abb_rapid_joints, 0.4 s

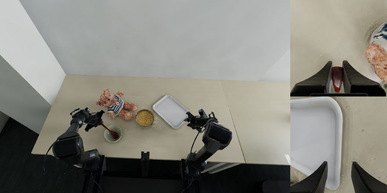R joints -22 95 -34 60 38 -30, 286 -309 47, 37 39 -84, -60 -59 -54, 35. L joints 16 76 -33 -26 41 -15, 236 301 90, 27 -21 -94, 71 -62 34, 14. Camera -179 -21 1050, 56 2 -83, 5 -100 1
T_ROB_R: MoveAbsJ [-22.0,95.3,-34.2,59.6,38.0,-29.7], vmax, fine, tool0;
T_ROB_R: g_MoveTo 35.0;
T_ROB_L: MoveAbsJ [16.2,76.1,-32.6,-25.5,41.5,-14.7], vmax, fine, tool0;
T_ROB_L: g_MoveTo 14.4;

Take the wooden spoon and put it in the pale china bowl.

T_ROB_R: g_MoveTo 36.2;
T_ROB_L: MoveAbsJ [16.1,76.0,-32.4,-25.5,41.0,-15.4], vmax, fine, tool0;
T_ROB_L: g_MoveTo 35.8;
